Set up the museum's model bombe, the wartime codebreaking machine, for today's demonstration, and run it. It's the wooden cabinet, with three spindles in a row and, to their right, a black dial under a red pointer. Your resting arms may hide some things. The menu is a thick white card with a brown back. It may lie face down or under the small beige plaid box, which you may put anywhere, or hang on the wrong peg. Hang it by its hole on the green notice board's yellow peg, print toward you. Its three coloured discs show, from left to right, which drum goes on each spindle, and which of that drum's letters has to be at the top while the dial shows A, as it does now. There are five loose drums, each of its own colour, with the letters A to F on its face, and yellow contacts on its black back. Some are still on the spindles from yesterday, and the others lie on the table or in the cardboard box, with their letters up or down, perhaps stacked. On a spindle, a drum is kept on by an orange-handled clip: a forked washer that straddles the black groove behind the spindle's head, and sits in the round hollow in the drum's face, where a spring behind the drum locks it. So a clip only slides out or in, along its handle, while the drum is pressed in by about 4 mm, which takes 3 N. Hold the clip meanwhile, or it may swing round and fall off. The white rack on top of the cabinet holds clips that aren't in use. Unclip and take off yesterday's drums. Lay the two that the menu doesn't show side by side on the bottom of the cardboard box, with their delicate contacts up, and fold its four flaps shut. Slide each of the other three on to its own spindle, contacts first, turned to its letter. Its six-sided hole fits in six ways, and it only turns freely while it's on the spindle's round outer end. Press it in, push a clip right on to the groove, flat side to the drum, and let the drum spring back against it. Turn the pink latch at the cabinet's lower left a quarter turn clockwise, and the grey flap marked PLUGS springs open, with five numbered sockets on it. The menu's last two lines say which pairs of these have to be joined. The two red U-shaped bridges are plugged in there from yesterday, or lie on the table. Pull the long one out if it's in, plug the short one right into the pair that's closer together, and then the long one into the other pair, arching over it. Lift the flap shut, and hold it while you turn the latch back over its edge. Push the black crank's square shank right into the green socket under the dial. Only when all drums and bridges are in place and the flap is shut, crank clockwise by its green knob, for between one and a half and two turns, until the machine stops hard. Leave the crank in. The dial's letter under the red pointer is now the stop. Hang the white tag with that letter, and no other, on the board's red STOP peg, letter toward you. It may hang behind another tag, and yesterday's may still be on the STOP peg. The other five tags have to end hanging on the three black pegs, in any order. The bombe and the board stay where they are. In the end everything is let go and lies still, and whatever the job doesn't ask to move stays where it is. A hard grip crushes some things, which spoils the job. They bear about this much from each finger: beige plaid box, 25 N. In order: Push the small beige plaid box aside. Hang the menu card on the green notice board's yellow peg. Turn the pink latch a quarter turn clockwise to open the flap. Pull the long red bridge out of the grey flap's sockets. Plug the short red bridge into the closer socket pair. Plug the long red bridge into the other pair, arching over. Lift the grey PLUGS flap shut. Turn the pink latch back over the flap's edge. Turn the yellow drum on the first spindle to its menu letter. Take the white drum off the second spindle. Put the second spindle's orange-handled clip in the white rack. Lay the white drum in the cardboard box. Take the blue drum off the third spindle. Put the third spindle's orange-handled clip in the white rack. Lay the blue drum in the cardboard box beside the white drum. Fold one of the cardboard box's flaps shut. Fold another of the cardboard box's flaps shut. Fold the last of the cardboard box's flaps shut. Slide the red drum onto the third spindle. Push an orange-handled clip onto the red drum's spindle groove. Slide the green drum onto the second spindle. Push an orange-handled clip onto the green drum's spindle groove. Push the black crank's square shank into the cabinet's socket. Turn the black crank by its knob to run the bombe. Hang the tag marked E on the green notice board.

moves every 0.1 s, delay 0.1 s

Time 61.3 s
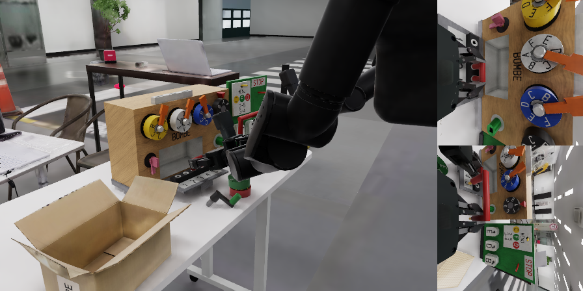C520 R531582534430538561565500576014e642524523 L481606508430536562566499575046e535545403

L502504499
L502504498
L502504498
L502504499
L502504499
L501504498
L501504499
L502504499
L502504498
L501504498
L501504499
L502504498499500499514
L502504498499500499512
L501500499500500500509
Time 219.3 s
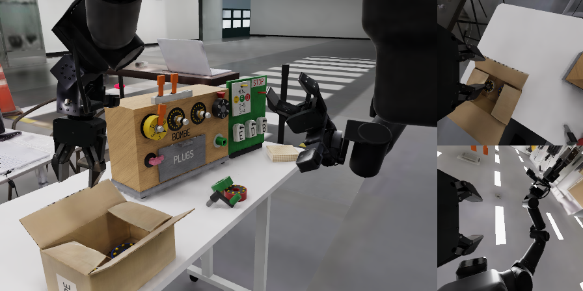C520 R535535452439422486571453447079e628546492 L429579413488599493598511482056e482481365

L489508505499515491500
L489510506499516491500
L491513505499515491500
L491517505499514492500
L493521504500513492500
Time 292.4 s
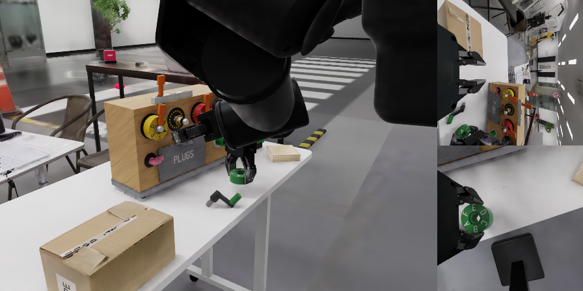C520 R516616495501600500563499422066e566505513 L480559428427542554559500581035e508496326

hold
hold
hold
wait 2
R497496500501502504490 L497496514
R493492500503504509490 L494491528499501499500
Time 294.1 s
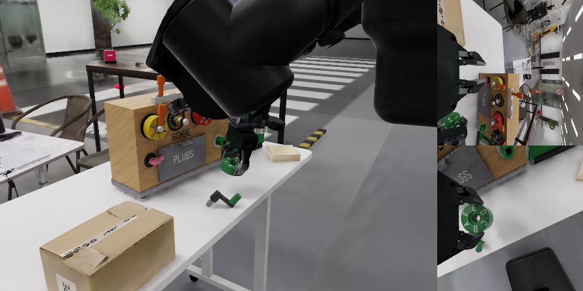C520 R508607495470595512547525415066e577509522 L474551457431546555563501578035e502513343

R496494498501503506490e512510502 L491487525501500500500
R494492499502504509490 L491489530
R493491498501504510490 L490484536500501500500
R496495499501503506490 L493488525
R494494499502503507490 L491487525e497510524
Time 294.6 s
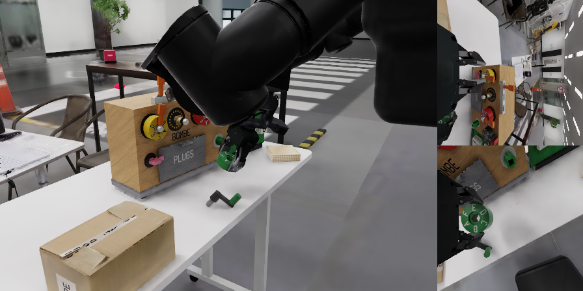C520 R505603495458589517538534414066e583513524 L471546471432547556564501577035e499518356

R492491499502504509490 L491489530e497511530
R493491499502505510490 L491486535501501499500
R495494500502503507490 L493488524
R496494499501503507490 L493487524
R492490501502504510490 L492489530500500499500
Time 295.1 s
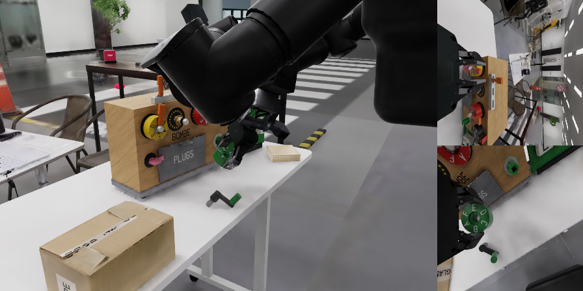C520 R502600495447582523527542413066e586516524 L468541484433548557565501576035e496521369

R492490500502505510490 L492486536500501499500
R495494499502503506490 L494489524
R493492499503504509490 L497493511
R489486500504506515490 L499499503
R489486497503507516490
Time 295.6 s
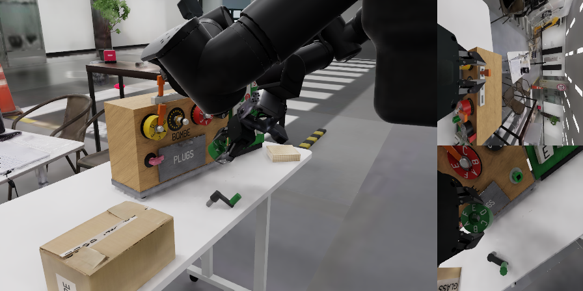C520 R497594496435569532511550414066e589519523 L465537494434548557566500575035e495521380

R490486499503507515490
R489485498504507516490
R489485498504507516490
R490487497503507515490
R490487498504507515490
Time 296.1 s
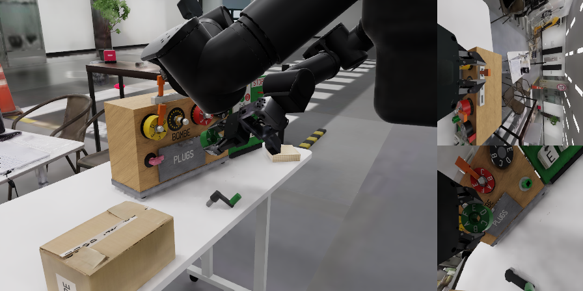C520 R491585497423545546484555418066e592525519 L465537494434548557566500575035e495520380

R489487497504507516490
R490488497504507515490
R495495498502504508490
R495495498502504507490
R493490500503505510490
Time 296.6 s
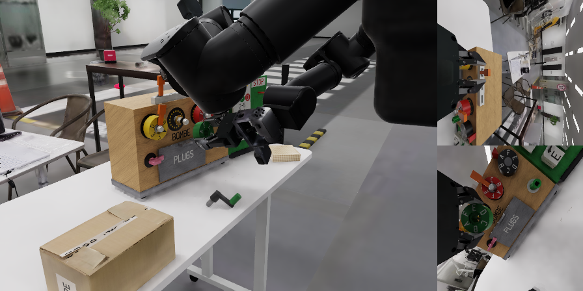C520 R486579497421523557462554425066e591530512 L465537494434548557566500575035e495520380

R493492497502504510490
R497496499501502506490
R498497499501502504490
R497495499502503505490
R495494498502503506490
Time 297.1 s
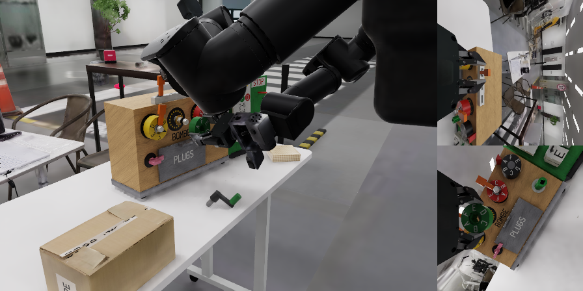C520 R484575497422511562451551429066e589532508 L465537494434548557566500575035e495520380

R495494499502503507490
R496494499502503507490
R497496499501502504490
R499498499
hold
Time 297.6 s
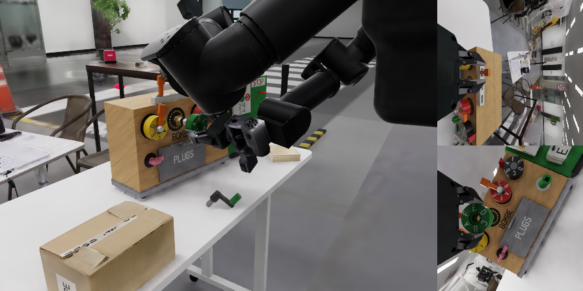C520 R482573496424502565444548433066e587533504 L465537494434548557566500575035e495521380

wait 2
R497498502 L493505506
R495498505 L486511512
R494498506501499501490 L485511511501500501500
R493498506 L488509510
R493499507 L490507508
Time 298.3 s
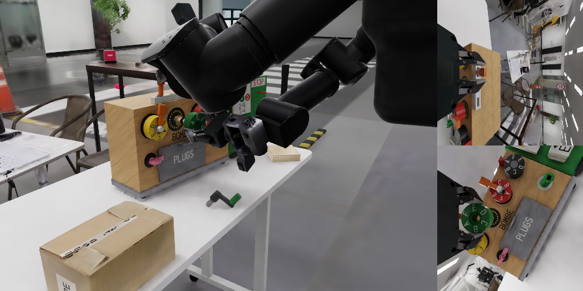C520 R480573498424501565443547433066e587533504 L461541499434548558566500575035e495521383

R492499507 L491505507
R491498507 L495502503
R490499507
R490499507
R491499508
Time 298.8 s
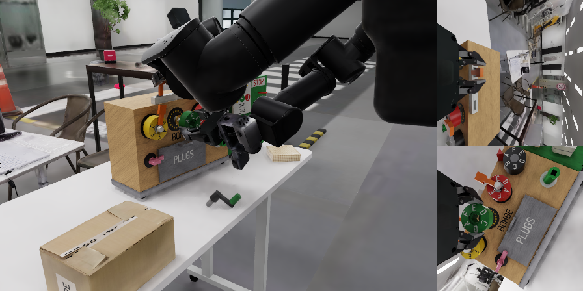C520 R477572502424501565443548433066e585532504 L458543501434548558566500575035e495521385

R492499507 L500499500500500500492
R492499506 L500499500500500500492
R492499506 L500500500500500500484
R492499506 L500500500500500500484
R492499506 L500500500500500500485
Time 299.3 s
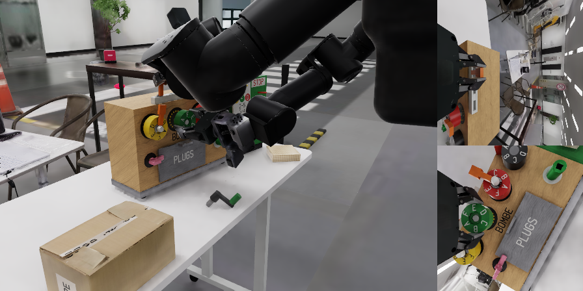C520 R473572505424501565443548433066e583531503 L458543501434548558566500575023e495521385

R492499506 L500500500500500500487
R493499506 L500500500500500500492
R493499506 L500500500500500500492
R494499505 L499498501499500499492
R496499504 L499495501498500498490
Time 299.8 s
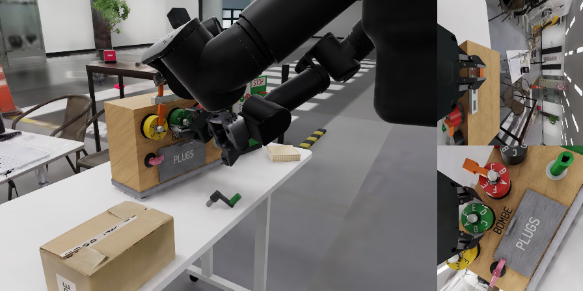C520 R470573508424501565443548433066e581530502 L458543501434548558566500575022e495521385

R497499502 L498493501498499498490
R498499501 L498492501498499498490
R499499501 L498490501
R499499501 L499489501
R499499501 L499492501
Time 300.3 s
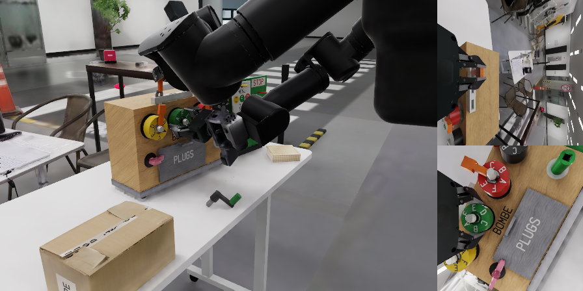C520 R469573508424501565443548433066e580530502 L457539501435552556566500576022e494519387

L500492501
L500492500
L500491500
L500491500
L500493500
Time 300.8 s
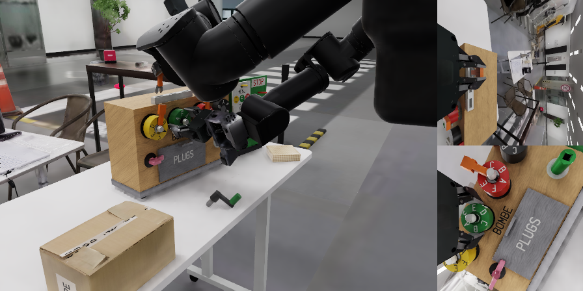C520 R469573508424501565443548433066e580530502 L457536501435552556566500576022e493517388

L499497500
L500499500
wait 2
L511498490
L522497480
L526499478
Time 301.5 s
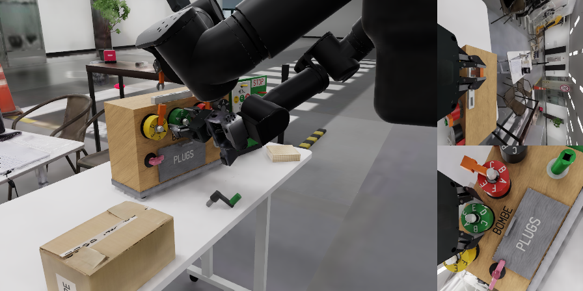C520 R469573508424501565443548433066e580530502 L460534499435551556565500576022e493518386

L518497488505501494490
L511493497510501489490
L505505499511500488490
L505519501511500488490
L504533499509499489490
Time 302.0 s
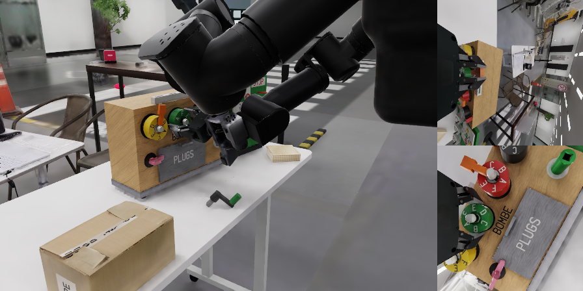C520 R469573508424501565443548433066e580530502 L468533496443551565565480573022e495521378

L502536498506499492490
L502534498504500493490
L502520498502500496490e511511495
L501517498501499498490e510510497
L501515500502499497490
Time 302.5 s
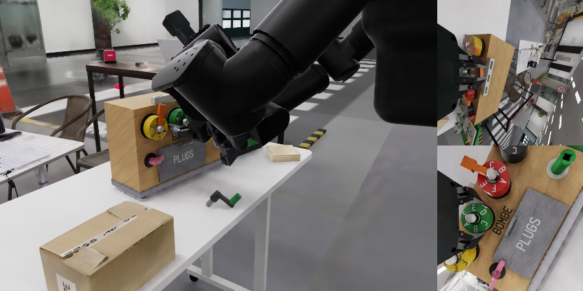C520 R469573508424501565443548433066e580530502 L469545496449550570562466570022e501527373

L501517499501500497490
L501514500501500498490
L501512499
L501511500501500498490
L501511500
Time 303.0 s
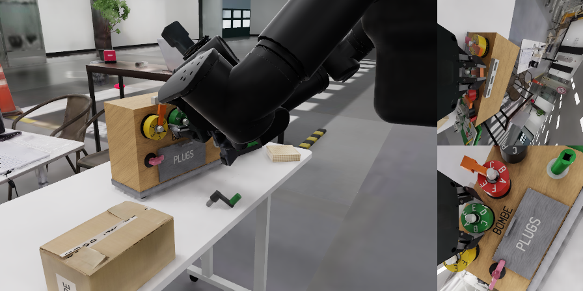C520 R469573508424501565443548433066e580530502 L469550496451550571561462569022e504530373

L501511499501500499490
L501510500
L501507499
L501504499
L501502500
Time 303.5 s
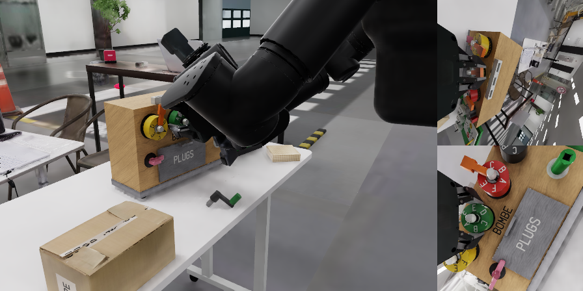C520 R469573508424501565443548433066e580530502 L469554496451550572561460569022e505531372

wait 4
L498502502
L496503504500500499490
L496502505
L496501505
L497501504
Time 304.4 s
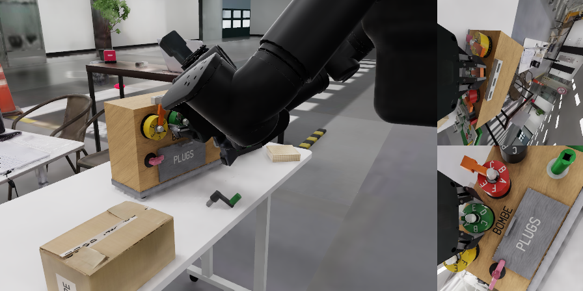C520 R469573508424501565443548433066e580530502 L468555497452550572560459569022e505531373

L499502503
L501504503
L502506503
L502507502
L502508502
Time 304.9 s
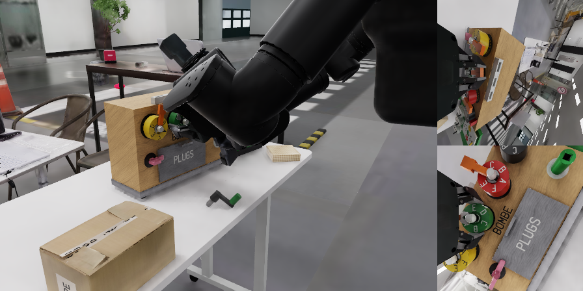C520 R469573508424501565443548433066e580530502 L469557499452550572560460569022e505532375

L502508502
L503511503
L504511502
L506512501
L505509501
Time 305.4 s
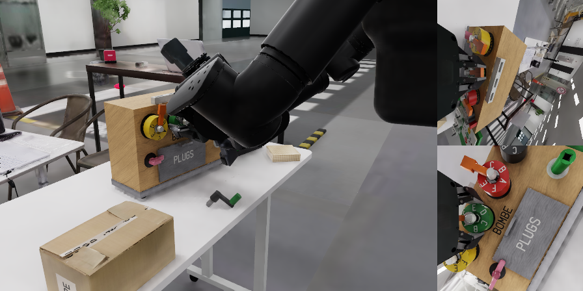C520 R469573508424501565443548433066e580530502 L469559500451549572560459569022e506533376

L505509501
L504508501
L503506500
L503504500
L503504500
